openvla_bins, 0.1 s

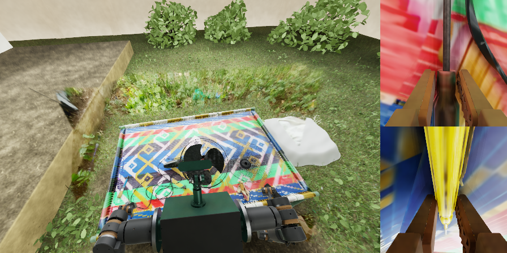R 761 619 1342, 39 43 82, -56 -60 58, 12. L -535 738 1283, -9 49 87, 89 -35 29, 16. Camera 1442, -3 -68 -73

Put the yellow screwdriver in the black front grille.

128 121 122 129 128 128 0 130 120 119 128 128 128 0
